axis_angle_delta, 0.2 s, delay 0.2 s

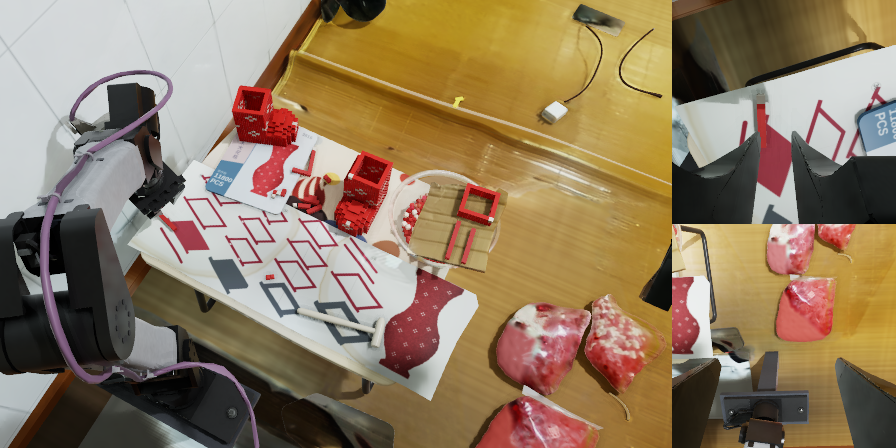R 277 -279 312, 50 -2 -86, -3 -100 0, 87. L 229 406 51, 18 40 -90, 96 -29 6, 23. Camera -20 -21 800, 41 18 -89, 44 -90 1

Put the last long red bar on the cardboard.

right position: 0.0 0.0 0.0; rotation: 0.11 -0.92 -0.38 0.1
left position: -0.4 0.0 -0.6; rotation: -0.98 0.19 -0.04 1.4; gripper: 2.3
